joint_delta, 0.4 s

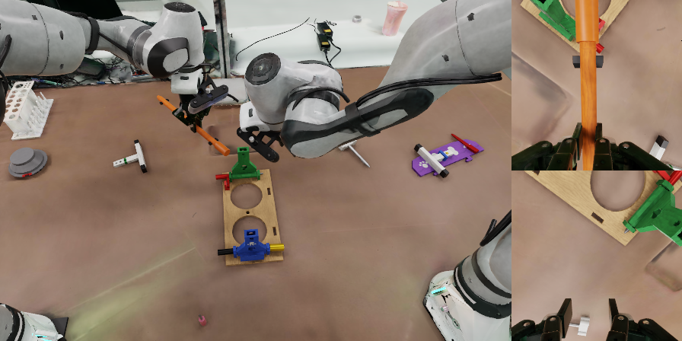R joints 30 7 22 -124 -30 124 -57, 394 -150 187, 26 -25 -93, 78 62 5, 44. L joints -28 32 -13 -91 10 118 97, 530 111 162, -4 6 -100, -62 78 8, 17. Camera -202 3 857, 62 -6 -79, -10 -99 0

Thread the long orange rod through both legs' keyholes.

R554556525559384425428501 L499494499498505489516484
